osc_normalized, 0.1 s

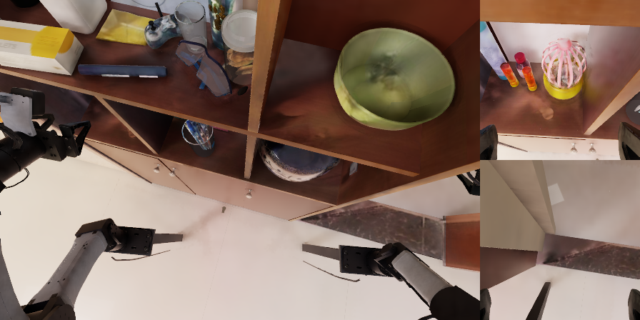R 215 -507 274, 50 -2 -87, -3 -100 0, 98. L 245 417 316, 81 -10 -58, -11 -99 1, 84. Camera 43 25 781, 30 2 -95, 8 -100 0

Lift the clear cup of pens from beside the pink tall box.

[-0.044, 0.043, -0.015, -0.003, -0.016, -0.017, -1.00, -0.011, -0.025, 0.027, 0.008, -0.013, -0.038, -0.51]
